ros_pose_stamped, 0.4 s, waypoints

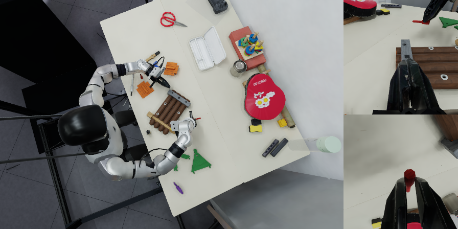R 396 -59 73, 37 19 -91, 18 94 28, 11. L 346 151 92, 52 -84 -17, -85 -52 0, 0. Camera 240 -160 1040, 7 17 -98, 93 -37 0
right_pose: {position: {x: 0.3956, y: -0.0595, z: 0.0733}, orientation: {x: 0.114, y: 0.970, z: 0.121, w: 0.179}}
right_gripper: {position: 0.0107}
left_pose: {position: {x: 0.3461, y: 0.1514, z: 0.0921}, orientation: {x: 0.669, y: -0.374, z: 0.561, w: 0.314}}
left_gripper: {position: 0.0000}

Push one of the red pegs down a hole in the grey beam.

right_pose: {position: {x: 0.4009, y: -0.0404, z: 0.0853}, orientation: {x: 0.268, y: 0.941, z: 0.165, w: 0.122}}
right_gripper: {position: 0.0000}
left_pose: {position: {x: 0.3451, y: 0.1464, z: 0.0919}, orientation: {x: 0.666, y: -0.377, z: 0.559, w: 0.319}}
